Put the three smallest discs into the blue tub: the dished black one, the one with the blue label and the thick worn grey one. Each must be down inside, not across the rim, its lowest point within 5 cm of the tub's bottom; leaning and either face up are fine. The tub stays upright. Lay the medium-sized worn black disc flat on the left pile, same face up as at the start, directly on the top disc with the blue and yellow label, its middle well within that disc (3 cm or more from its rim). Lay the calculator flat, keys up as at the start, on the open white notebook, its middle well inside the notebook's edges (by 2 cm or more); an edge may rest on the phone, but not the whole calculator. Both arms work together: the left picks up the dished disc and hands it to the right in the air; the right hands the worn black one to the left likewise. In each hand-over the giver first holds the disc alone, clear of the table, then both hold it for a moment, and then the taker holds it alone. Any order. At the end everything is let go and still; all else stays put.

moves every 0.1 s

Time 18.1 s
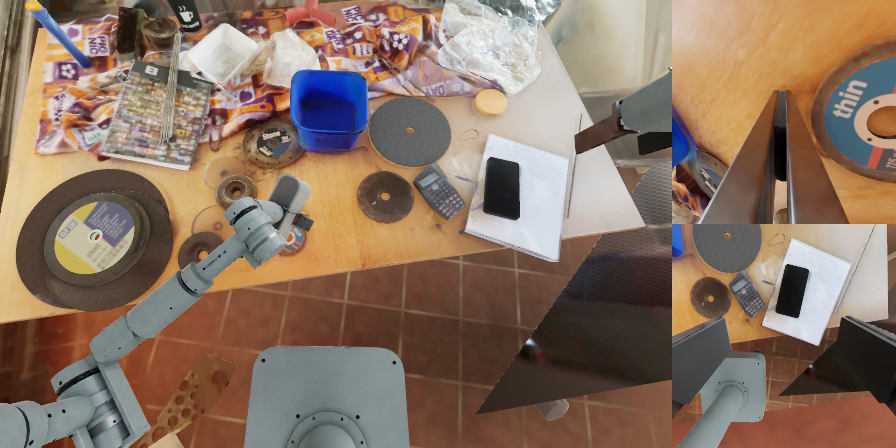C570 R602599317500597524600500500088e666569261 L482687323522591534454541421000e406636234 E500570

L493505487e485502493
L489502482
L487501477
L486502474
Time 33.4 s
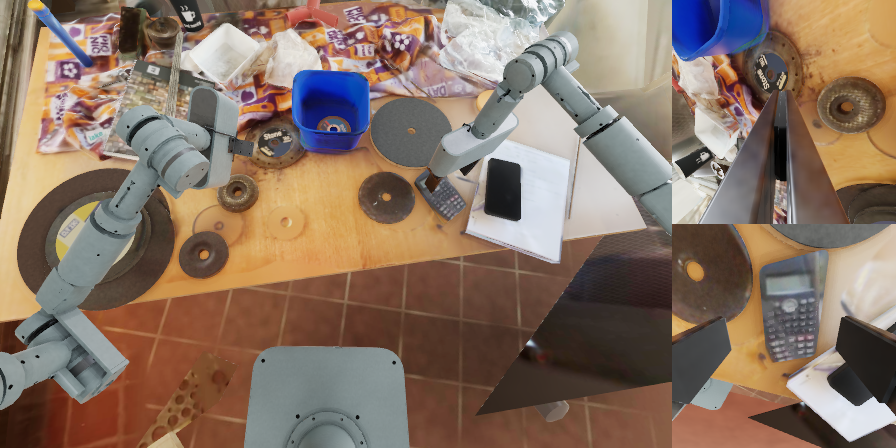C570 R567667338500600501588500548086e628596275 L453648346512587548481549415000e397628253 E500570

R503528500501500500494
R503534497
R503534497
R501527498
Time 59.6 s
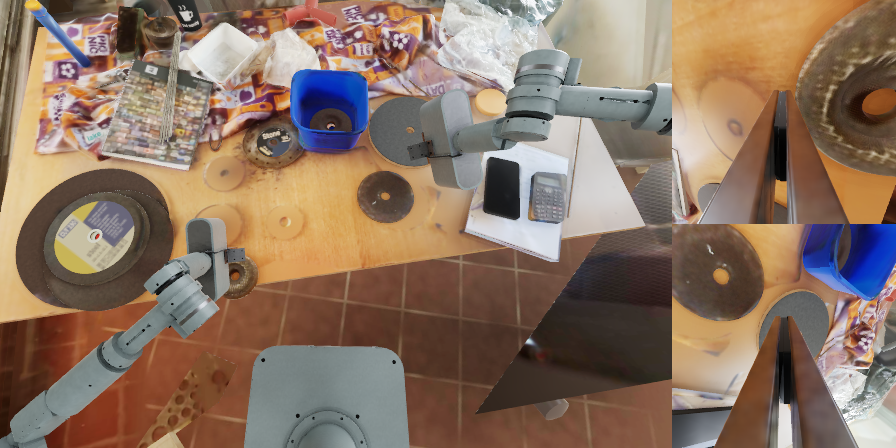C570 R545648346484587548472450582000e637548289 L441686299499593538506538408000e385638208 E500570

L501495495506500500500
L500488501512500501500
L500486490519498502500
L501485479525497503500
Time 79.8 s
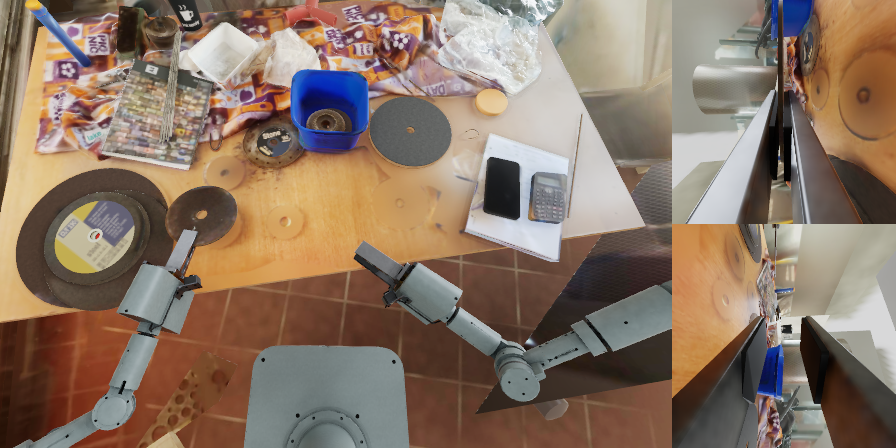C570 R514650290421506561499400509027e635590275 L426657301517516597502599483002e345615177 E500570

L436504498498495501499
L434504498498494502499
L434503498497494502499
L434503498497495502499e461459515
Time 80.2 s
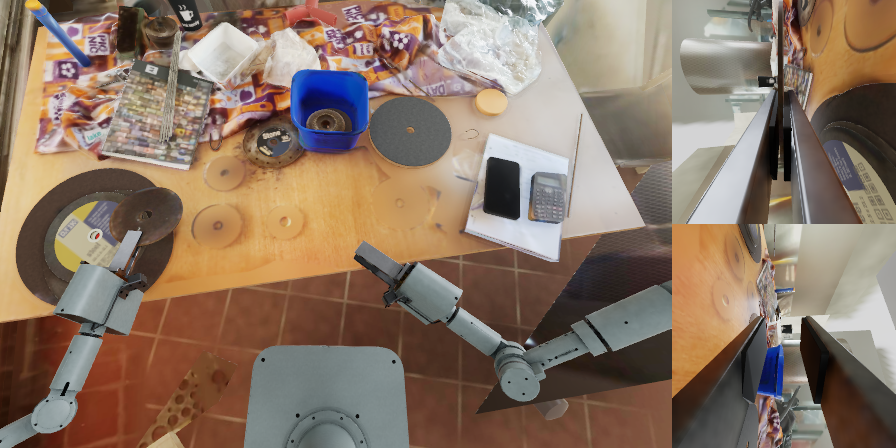C570 R514650290421506561499400509027e635590276 L397658301508520598502598480002e330600178 E500570

L434503498498495502499e463458520
L436504498498495502499
L434504498497494502499
L442508500492495501499
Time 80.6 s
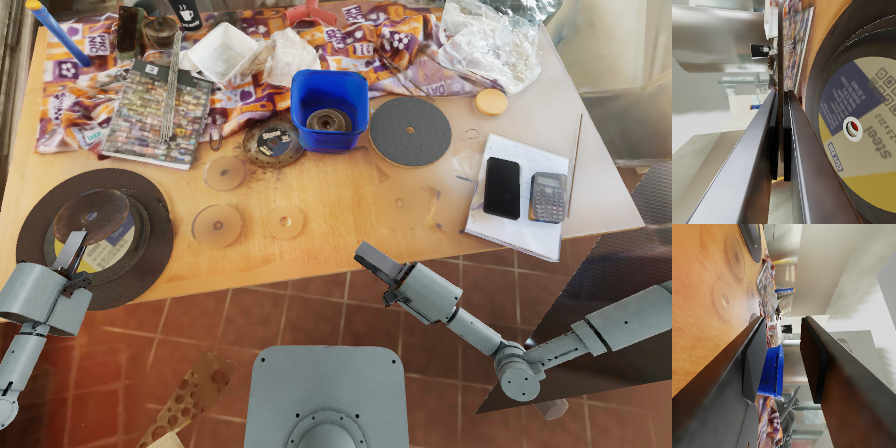C570 R514650290421506561499400509027e635590276 L369660301498525597502597475002e318583186 E500570

L450513502487496501499
L472515505483498500499e478459539
L493517506481500499499e483465544
L501515505487501499499
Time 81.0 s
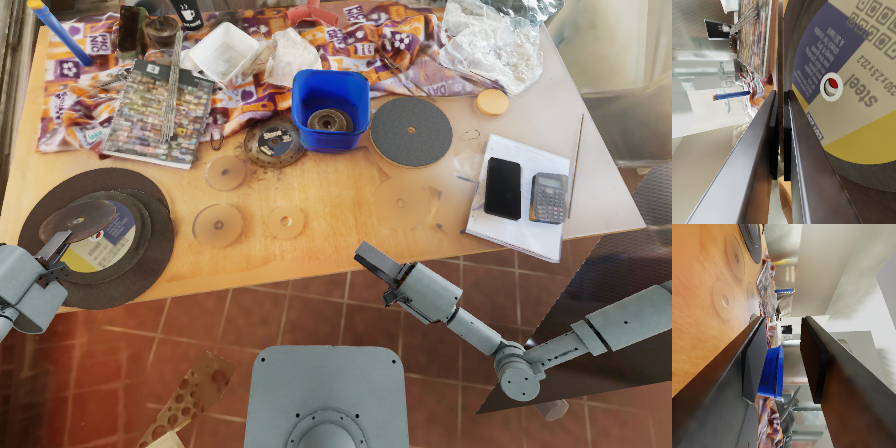C570 R514650290421506561499400509027e635590275 L359667303497548587502587452002e310569199 E500570

L502514502494501500499
L500508501
hold
hold
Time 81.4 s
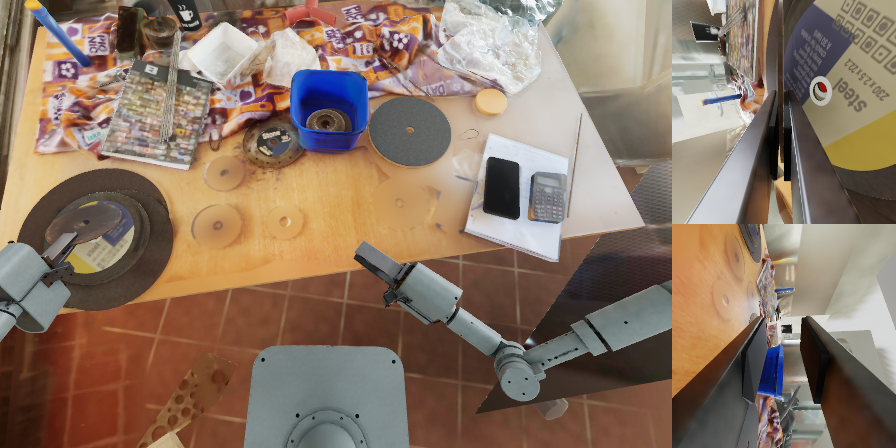C570 R514650290421506561499400509027e635590276 L359669303497551586502586449002e310569201 E500570

hold
hold
L501504497500500500534
L501508494500500500534
L500513491500500500521
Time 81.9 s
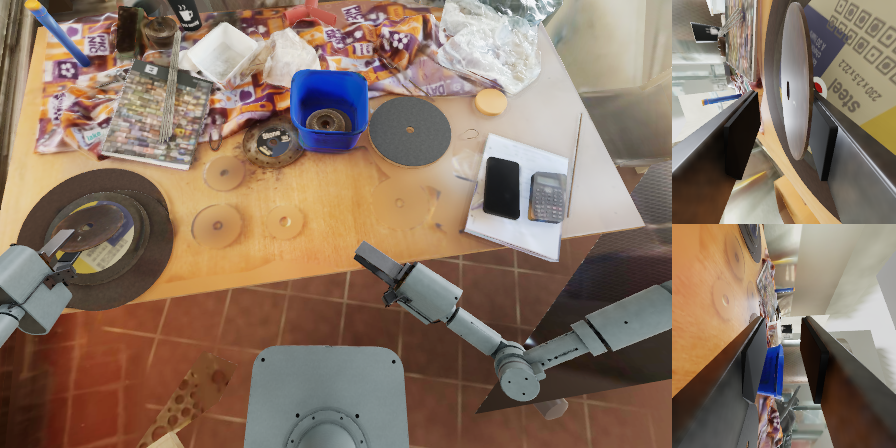C570 R514650290421506561499400509027e635590276 L359671301497550586502587450035e310570199 E500570

L500515490
L501516489
L501515489
L501510485
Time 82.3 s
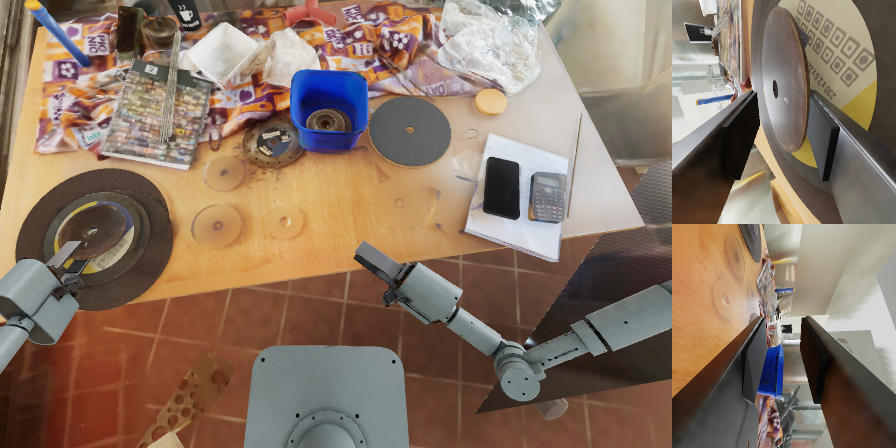C570 R514650290421506561499400509027e635590276 L360677297497550587502587450036e312575194 E500570

L501506482
L501502479
L501499477501500500500
L502481472508500500500
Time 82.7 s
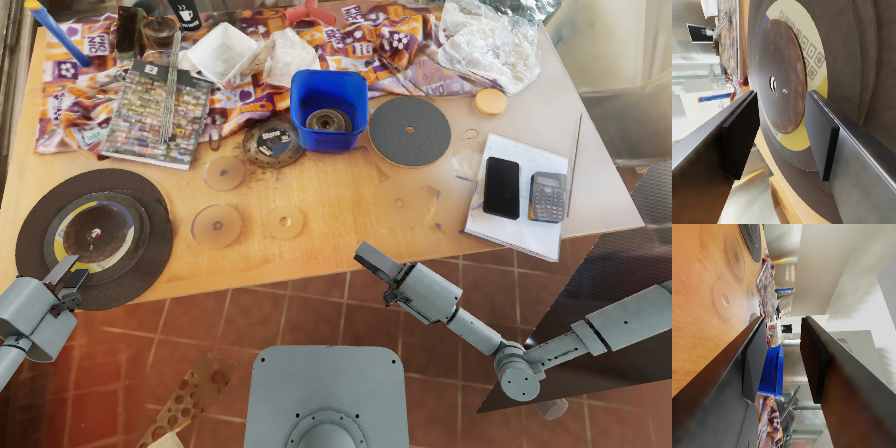C570 R514650290421506561499400509027e635590276 L360676288496547588502588453036e312574190 E500570

L502463468514500501500
L502468471512500501500e500491487
L502477478509500500500e500495492
L501489489505500500500
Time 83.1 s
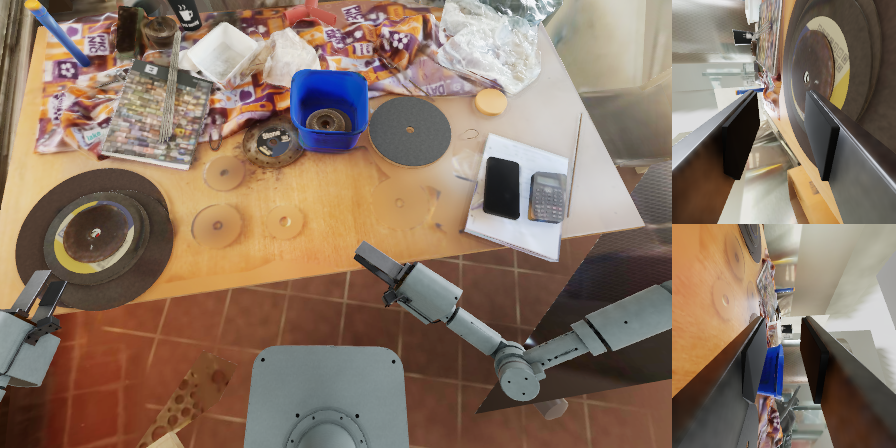C570 R514650290421506561499400509027e635590276 L360663279496531595501595469036e312570185 E500570

L500498496
hold
hold
hold
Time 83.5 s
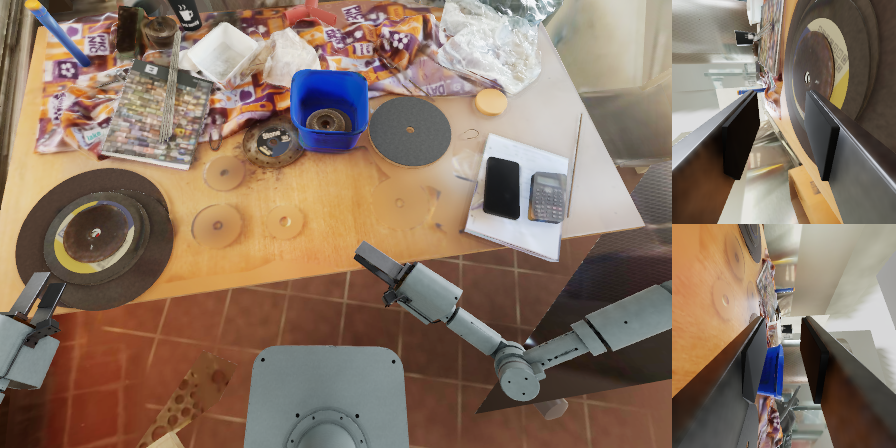C570 R514650290421506561499400509027e635590276 L360663278496530595501595470036e312570185 E500570

hold
hold
hold
hold
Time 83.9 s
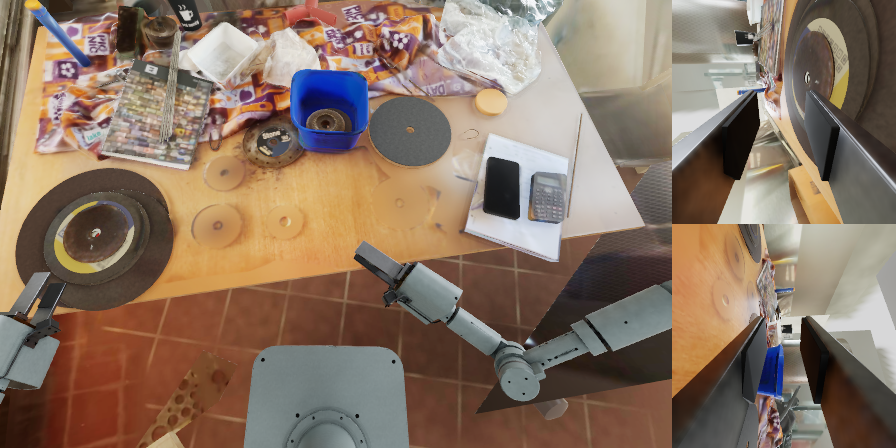C570 R514650290421506561499400509027e635590276 L360663278496530595501595470036e312570185 E500570

hold
hold
hold
hold
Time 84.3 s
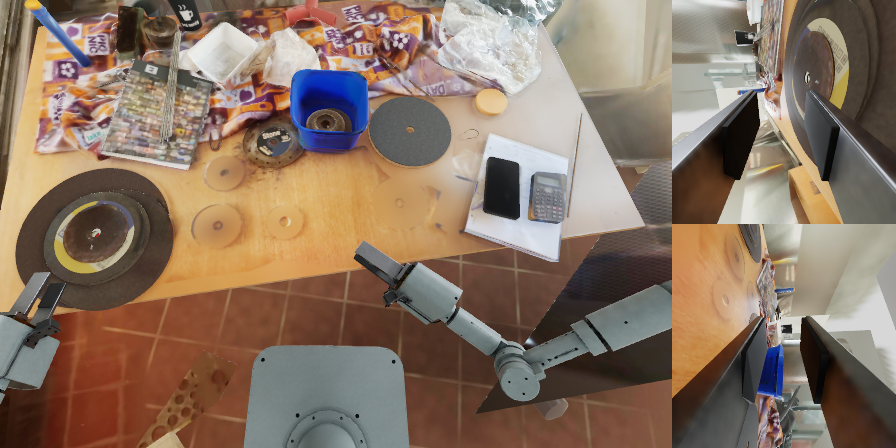C570 R514650290421506561499400509027e635590276 L360663278496530595501595470036e312570185 E500570

done
